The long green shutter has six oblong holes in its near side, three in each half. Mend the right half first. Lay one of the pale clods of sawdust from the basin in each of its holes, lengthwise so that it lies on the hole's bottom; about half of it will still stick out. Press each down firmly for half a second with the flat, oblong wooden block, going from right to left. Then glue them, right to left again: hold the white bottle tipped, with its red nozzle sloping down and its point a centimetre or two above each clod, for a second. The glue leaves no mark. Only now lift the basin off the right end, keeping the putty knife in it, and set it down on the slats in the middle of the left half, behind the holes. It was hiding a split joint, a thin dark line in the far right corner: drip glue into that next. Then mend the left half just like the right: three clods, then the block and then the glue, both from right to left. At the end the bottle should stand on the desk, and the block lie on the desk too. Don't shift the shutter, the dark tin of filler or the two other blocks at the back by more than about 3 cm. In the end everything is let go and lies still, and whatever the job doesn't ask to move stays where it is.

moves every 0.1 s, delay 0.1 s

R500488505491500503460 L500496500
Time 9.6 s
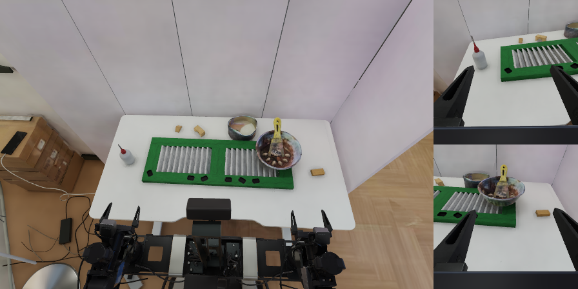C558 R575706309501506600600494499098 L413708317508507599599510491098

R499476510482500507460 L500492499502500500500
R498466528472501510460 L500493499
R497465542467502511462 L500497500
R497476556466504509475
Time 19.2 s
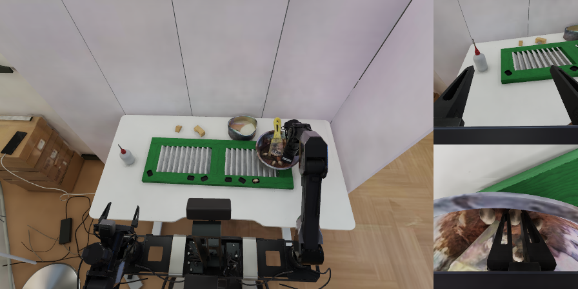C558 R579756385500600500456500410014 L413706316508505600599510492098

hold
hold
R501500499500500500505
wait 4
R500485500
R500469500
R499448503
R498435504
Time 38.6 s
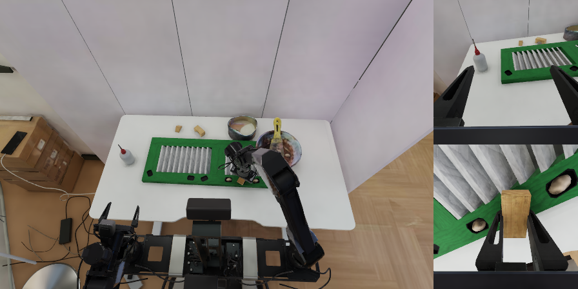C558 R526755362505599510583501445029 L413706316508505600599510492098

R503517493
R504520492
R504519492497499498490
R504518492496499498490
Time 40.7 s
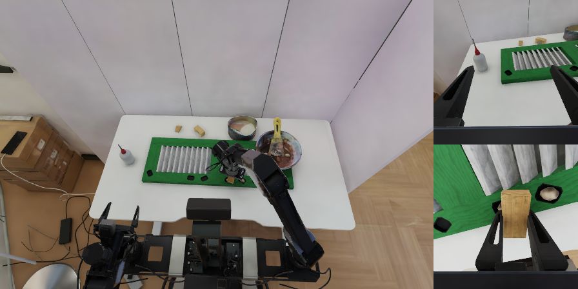C558 R512752362503599511594501465029 L413706316508505600599510492098

R493514501
R500518498
R504521495
R505520493
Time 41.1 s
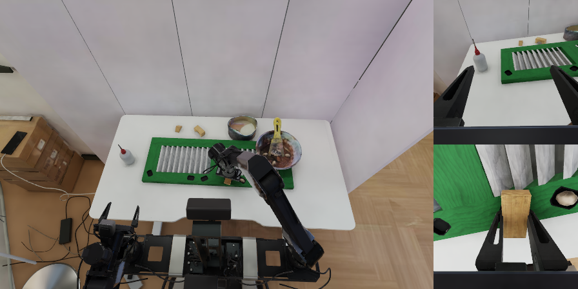C558 R509756363502599511595501469029 L413706316508505600599510492098

R507525490
R507524490497500498490
R506523490496500497490
R506523490495499496490
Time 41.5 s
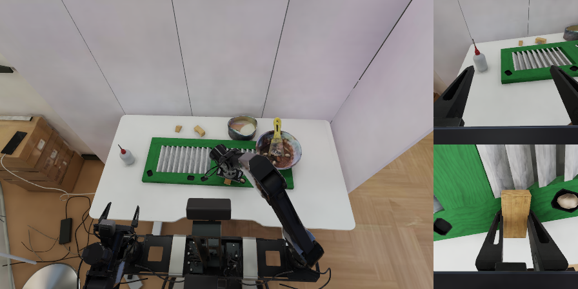C558 R509757363500599515595505469029 L413706316508505600599510492098

R506523491495499496490
R506523490495500496490
R506523490495500496490
R506523490494500496490
R506523491494500496490
R506523491495500496490
R506523490495500496490
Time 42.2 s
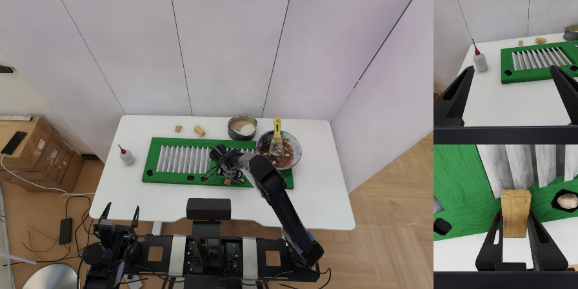C558 R509757363500599516595505469029 L413706316508505600599510492098

R507523490495500496490
R506523490494499496490
R499497493494497496490
R492471495495495496490
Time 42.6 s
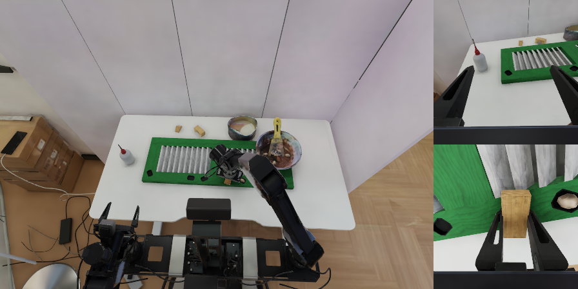C558 R510757363500599515595504469029 L413706316508505600599510492098

R472475486497483498490
R450487483501472502490
R440501472500465501490
R438509468500462499490
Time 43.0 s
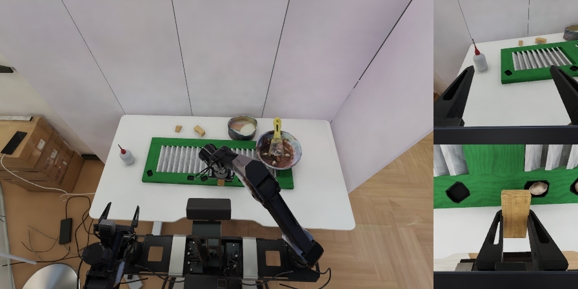C558 R498750357500599511600501497029 L413706316508505600599510492098

R443509471500466500490
R449508474500470501490
R468519484500482500490
R483531492500492500490
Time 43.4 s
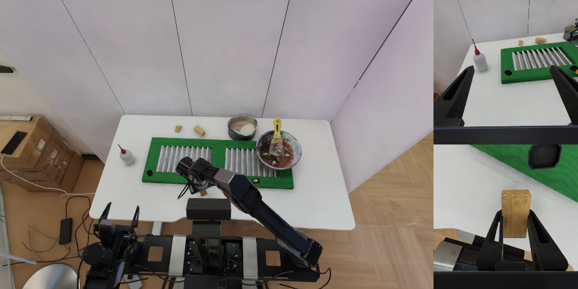C558 R477753347495599510591500541029 L413706316508505600599510492098

R496531497499497499490
R500524498
R501512499
R500503499
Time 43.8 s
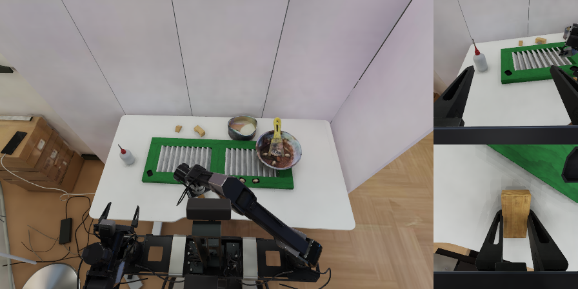C558 R475763346496599509589500545029 L413706316508505600599510492098

hold
hold
hold
R499500499500499500517 L503489507497501502488
R499500499500500500517 L506477514494503504488
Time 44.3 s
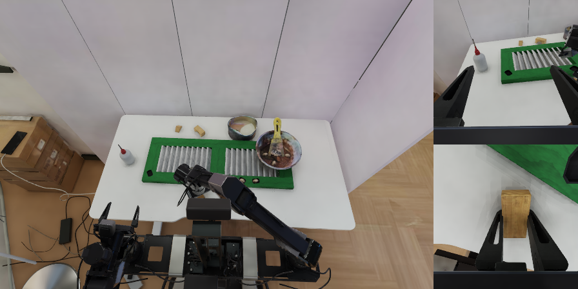C558 R475764346496599509589500545030 L413705317509505599599510491095

R500500500500500500515 L505467530490503506493
L505463542488505507500
R501485500 L500472554486506505500
R503470500 L492480560487505503500
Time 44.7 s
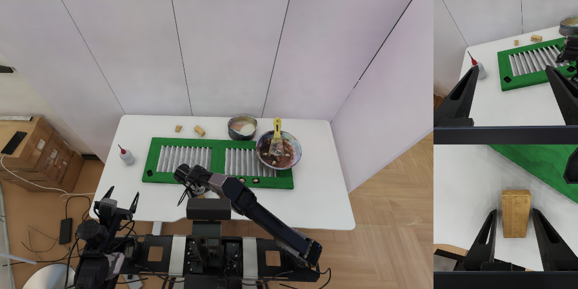C558 R475764346496600509589499545045 L417693328517518597596517480086

R521463501504503502540 L478495564488501502500
R539464502507506503540 L480503564490505501500
R561471500507509501538 L474517560490503499500
R568478499507510501519 L471524557492504498500
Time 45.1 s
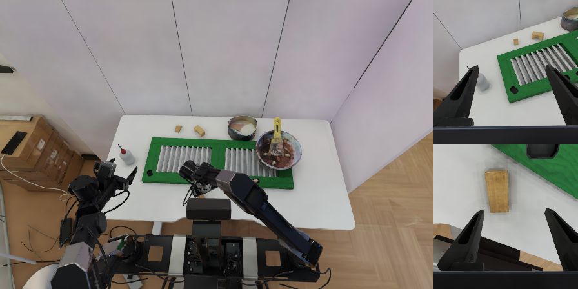C558 R484752346494599515591499542084 L412690352523531592594517471086

R570482498506510500508 L468533550493504497500
R570482498506510500500 L465538546493503497500
R568482499507509501500 L465545539494503496500
R567482498508509501500 L465548535496503496500
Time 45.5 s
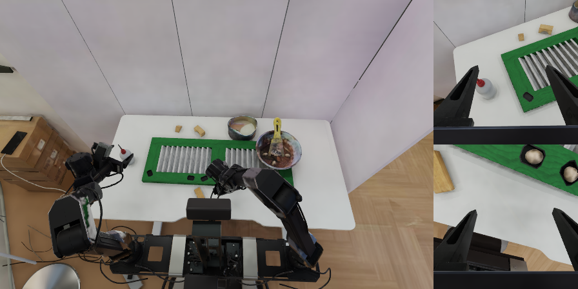C558 R510744345495597525596497529097 L401701372531538587592512463086

R567481498508510501500 L465554527496502495500
R567481499508510502500 L466557523496502495500
R568481500508510502500 L469557517497502495500
R568482499508510501500 L471556512498501495500
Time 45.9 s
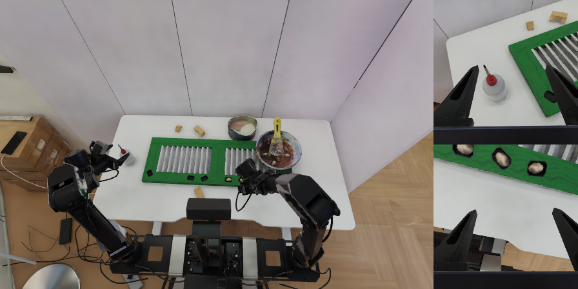C558 R536737344497594535598496518097 L389721383537539584590505458086

R567482499508511501500 L477548506499501496500
R567482499508511502500 L481541503499501497500
R567482499508511502500 L487528502
R567482499508512502500 L490519501500500498500
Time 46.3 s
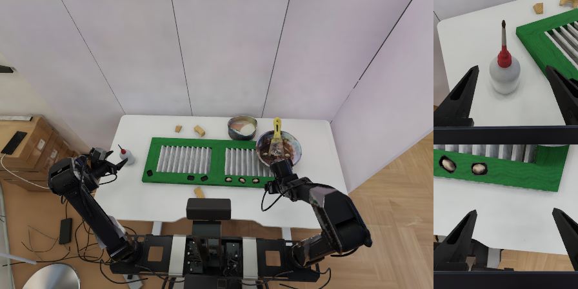C558 R562730344500589545600497506097 L381738385541538583590500456086

R565482499508512502500 L495510500
R564483499508512501500 L496504500
R555486499506511501500
R546488499505509501500
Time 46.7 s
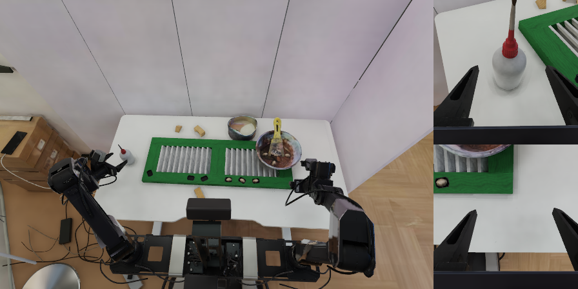C558 R583725343503585553600499496097 L380742385542538583590498456086

R532491500504507500500
R523494499502505500500
R511497500
R506498500
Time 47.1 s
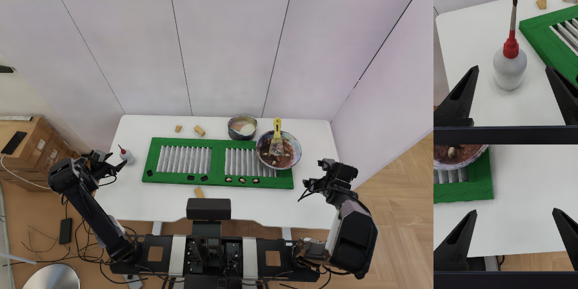C558 R596721343507582557599500488097 L379741385542537583590499456086

hold
hold
hold
L504512509
L508524517
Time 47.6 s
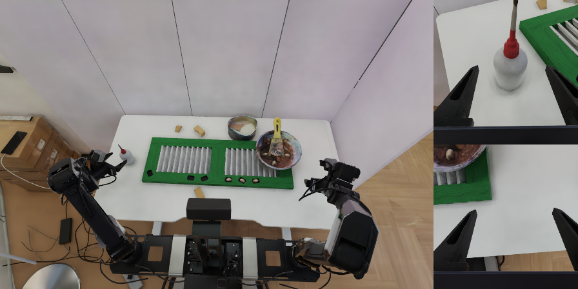C558 R597721343508582557599500487097 L379742386541537583590499456086

L514533521
L516533523
L513525518
L510518513
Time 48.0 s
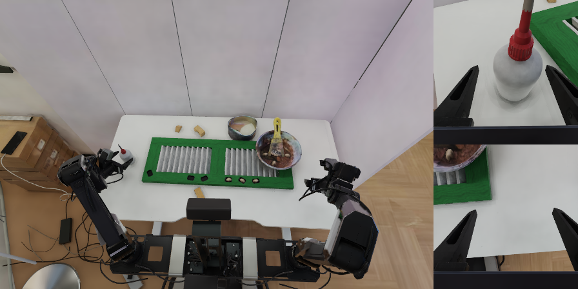C558 R597721343508582557599500487097 L382752394541537583590499456086

L506509507499500500460
L503502503500500500460
L503500501500500500460
L502500501499500500460
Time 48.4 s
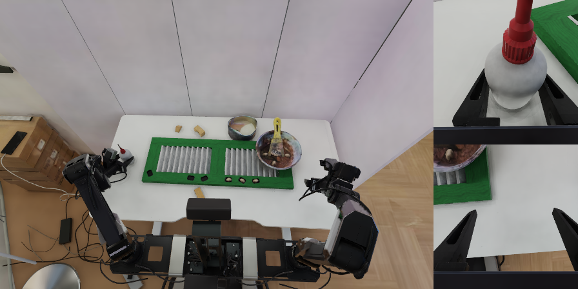C558 R597721343508582557599500487097 L384755396541537583590500456055

L502500500499500500460
L502500500500500500460
L502501500
L502500501
